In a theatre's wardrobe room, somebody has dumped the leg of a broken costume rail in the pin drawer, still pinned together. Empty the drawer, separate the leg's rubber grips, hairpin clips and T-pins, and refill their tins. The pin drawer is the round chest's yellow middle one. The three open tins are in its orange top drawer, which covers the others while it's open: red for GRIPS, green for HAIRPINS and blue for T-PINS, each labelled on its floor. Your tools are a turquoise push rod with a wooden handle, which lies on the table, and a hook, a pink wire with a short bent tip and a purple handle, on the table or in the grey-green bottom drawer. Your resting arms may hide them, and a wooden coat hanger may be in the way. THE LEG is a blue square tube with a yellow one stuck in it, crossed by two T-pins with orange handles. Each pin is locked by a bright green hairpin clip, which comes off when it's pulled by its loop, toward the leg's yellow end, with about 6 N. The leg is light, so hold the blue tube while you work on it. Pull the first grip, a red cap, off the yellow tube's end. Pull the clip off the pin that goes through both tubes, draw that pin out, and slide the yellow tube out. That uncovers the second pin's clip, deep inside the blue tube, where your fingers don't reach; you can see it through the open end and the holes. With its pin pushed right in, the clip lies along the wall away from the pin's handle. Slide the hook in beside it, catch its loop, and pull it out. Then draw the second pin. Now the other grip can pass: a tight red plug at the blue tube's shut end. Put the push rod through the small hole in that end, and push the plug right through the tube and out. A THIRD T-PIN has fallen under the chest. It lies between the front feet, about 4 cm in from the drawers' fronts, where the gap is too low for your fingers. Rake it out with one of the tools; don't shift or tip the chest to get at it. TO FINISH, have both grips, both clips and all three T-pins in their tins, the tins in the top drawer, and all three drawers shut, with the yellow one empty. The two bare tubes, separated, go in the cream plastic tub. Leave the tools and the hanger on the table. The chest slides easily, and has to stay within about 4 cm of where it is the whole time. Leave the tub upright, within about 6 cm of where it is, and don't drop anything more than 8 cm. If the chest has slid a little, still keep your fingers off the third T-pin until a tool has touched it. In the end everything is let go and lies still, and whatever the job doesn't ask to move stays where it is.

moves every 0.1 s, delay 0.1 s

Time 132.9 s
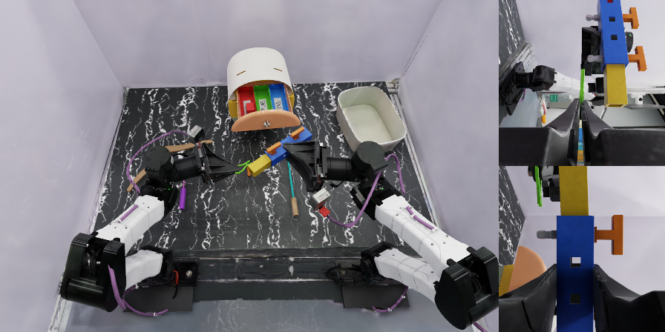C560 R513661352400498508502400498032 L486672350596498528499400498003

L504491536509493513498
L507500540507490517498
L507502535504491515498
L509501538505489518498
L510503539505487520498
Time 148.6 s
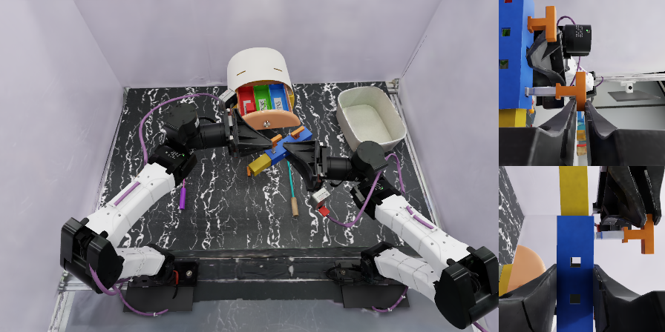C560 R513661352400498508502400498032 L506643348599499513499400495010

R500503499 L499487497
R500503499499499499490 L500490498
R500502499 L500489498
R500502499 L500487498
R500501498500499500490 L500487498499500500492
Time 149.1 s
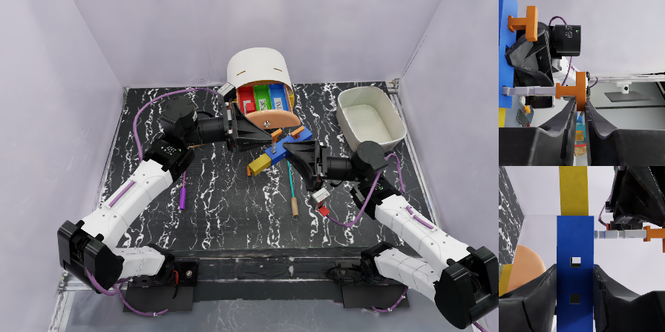C560 R513661352400498508502400498032 L506638348599499514500400496010

R499501498 L500488498
R499500498 L500491499
R499501498 L501494499
L501497500
L501498500
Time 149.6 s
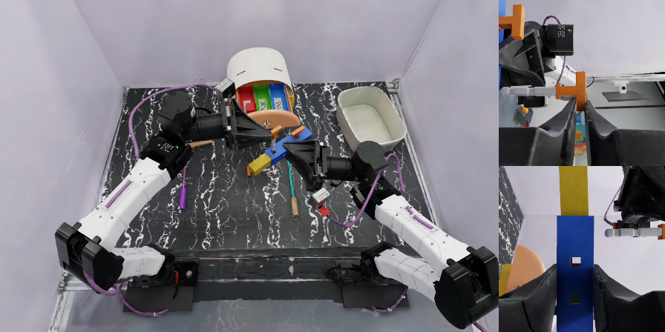C560 R513661352400497508502400498032 L506635347599499514500400496010

L501498500
L501497500
L501498500
L501498500
hold
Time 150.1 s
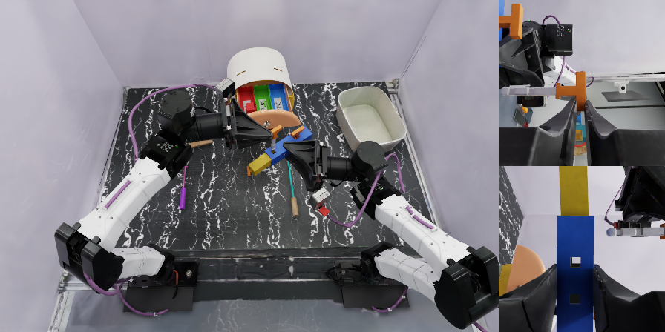C560 R513661352400497508502400498032 L506634347599499514500400496010

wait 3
L503499511507502501492
L505498521515503501492
L506501530522505501492
L505507532526506502492
L502510532530507502492
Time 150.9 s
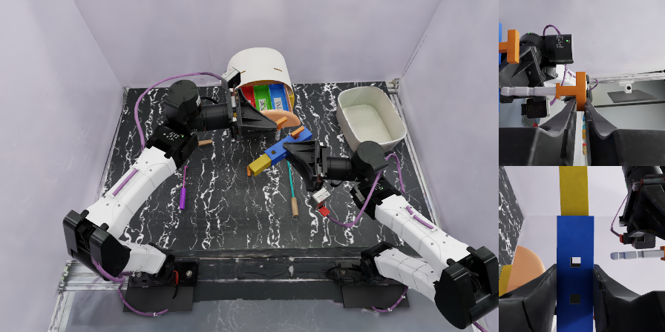C560 R513661352400497508502400498032 L509633353599499512501401487010

L501509531533507501491
L501511529535508501491
L500514530535508501491
L500518532534507501491
L500520533534507501491
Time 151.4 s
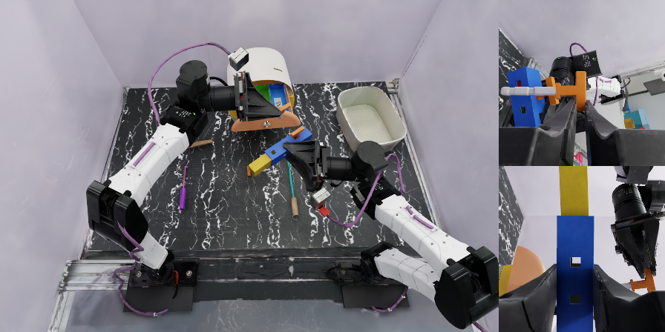C560 R513661352400497508502400498032 L511638367600500506502409458010

L500522533534507501491
L500523533535507502491
L499525533535506502491
L498527534534506503491
L498529533532506503491
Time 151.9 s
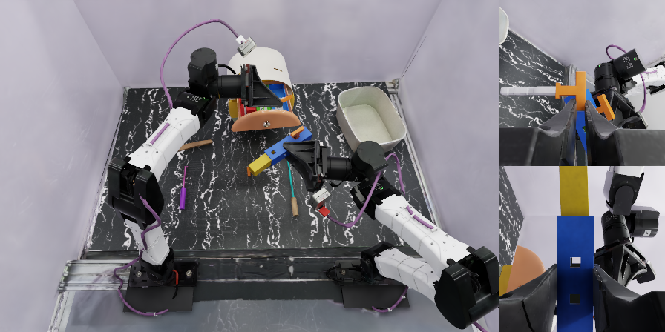C560 R513661352400497508502400498032 L514646380600501500501430428010

L498531534531506504491
L497533534530506504491
L497533533529506505491
L497532532529505505491
L496531532528505505491
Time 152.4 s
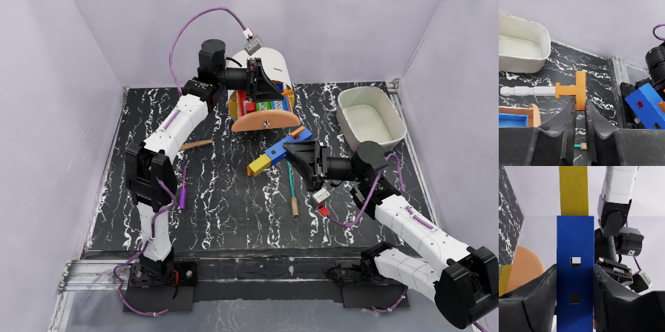C560 R513661352400497508502400498032 L516655394600507498500460408010

L496532530528506505491
L496531531527506506491
L495538524522505505491
L493544517516504504491
L492539508508503503491
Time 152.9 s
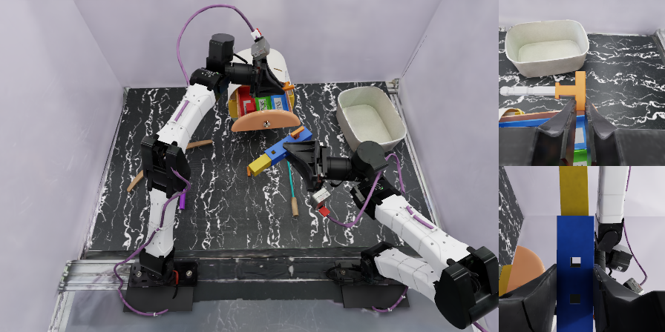C560 R513661352400497508502400498032 L518663406599513497498492400010

L492536507505502502491
L492532507503501501491
L492534507
L492526507
L492519509
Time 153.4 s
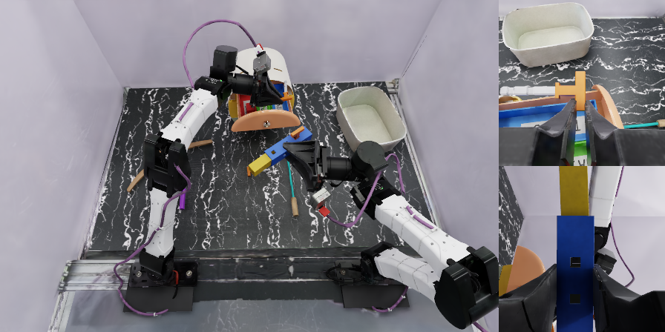C560 R513661352400497508502400498032 L517675407599517495496496400010

L492517510
L492520510
L492523510
L492523509
L492523508
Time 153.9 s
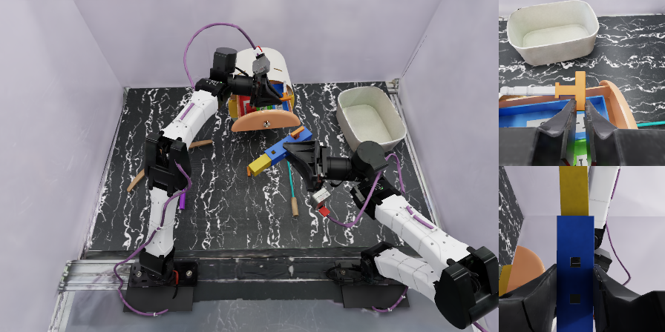C560 R513661352400497508502400498032 L517677409599516496497499400010

L492522508
L492518506
L492516505
L492513503
L492512502
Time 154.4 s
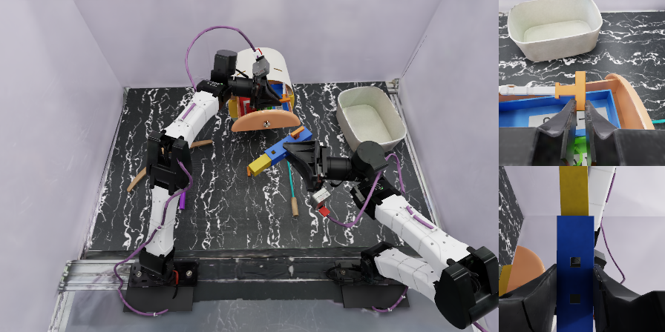C560 R513661352400497508502400498032 L517680411599516497497498400010

L492512502
L492512502
L493510501
L496506499
L499503497499503499491
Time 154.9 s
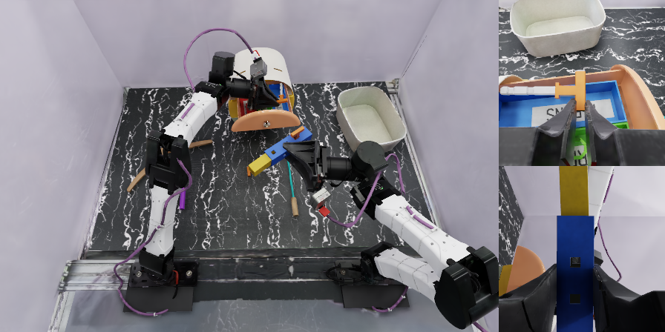C560 R513661352400497508502400498032 L515683412599517498498498400010

L502500496
L502499497
L502498498
L501497499
L501497499
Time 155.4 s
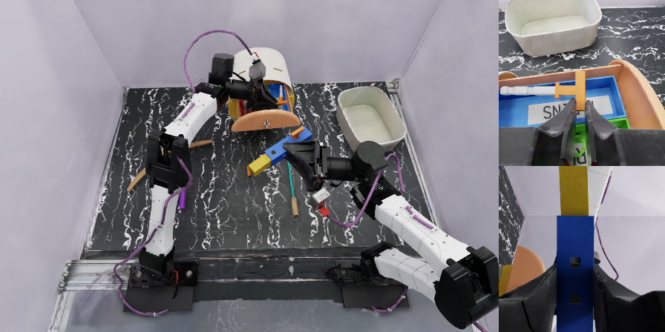C560 R513661352400497508502400498032 L515684412599516495496497400010

L501497499
L501497500
L501497500
L501497500
L501498500
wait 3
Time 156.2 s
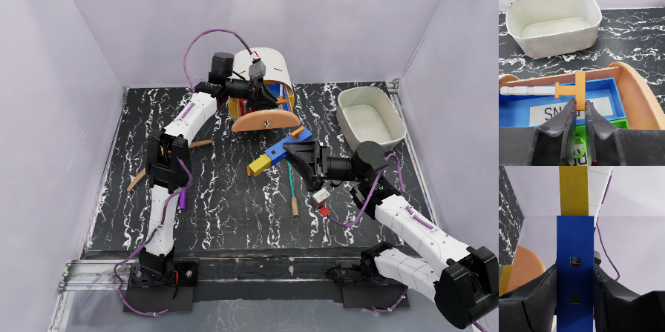C560 R513661352400497508502400498032 L515683412599516495495498400010

hold
L498501500
L496501500
L497501500
L498501499
L498501500500500500514
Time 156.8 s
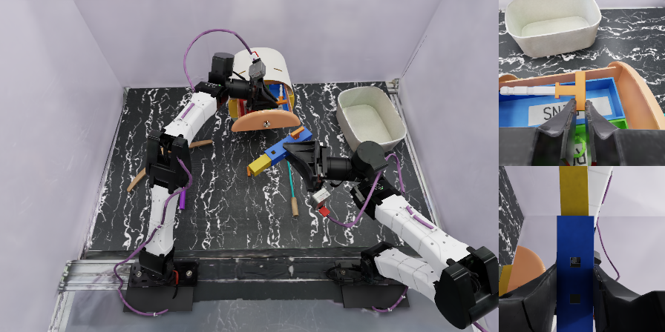C560 R513661352400497508502400498032 L515683411599516495495497400010

L498501499500500500512
L498501500501500500511
L498501500
L498501499
L498501499
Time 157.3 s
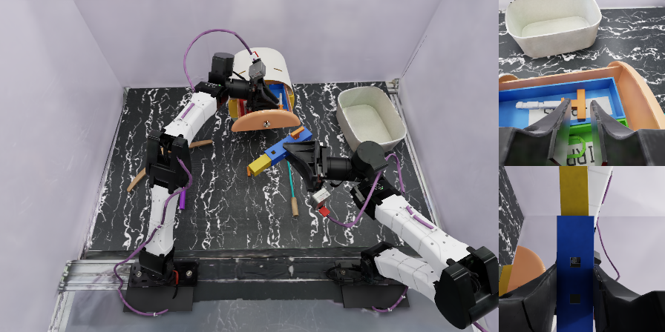C560 R513661352400497508502400498032 L515683412599516495495498400021

L499490499
L500478500
L500466500
L501459501
L501466498
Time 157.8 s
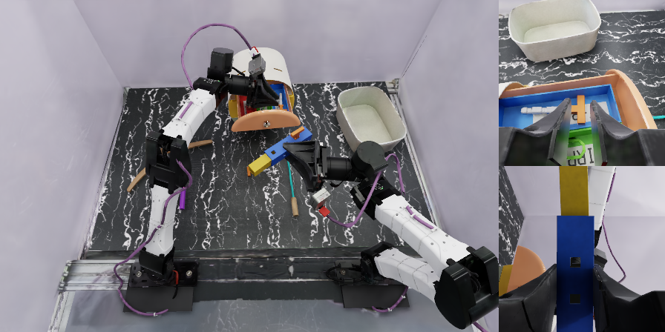C560 R513661352400497508502400498032 L515676411599515495495500400021

L500475496496500501500
L499483492493500502500
L498483490493500502500
L499490491493500502500
L500496495494500502500
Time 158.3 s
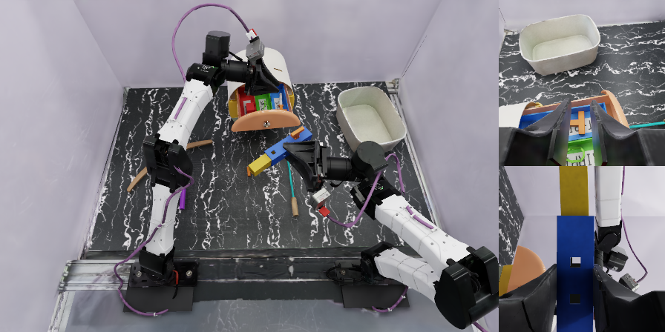C560 R513661352400497508502400498032 L514663410599514496495503400021

L496500484492497503500
L492500472490495505500
L487496461489493506500
L485471457497490505508
L484458456501489504508
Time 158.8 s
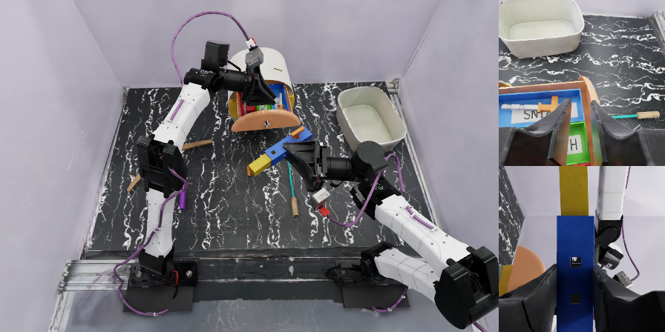C560 R513661352400497508502400498032 L511668402598520495498487401022

L484460458501488505506
L486470461498488506506
L487481462495488508506
L487489461492488509500
L485491460491487511505
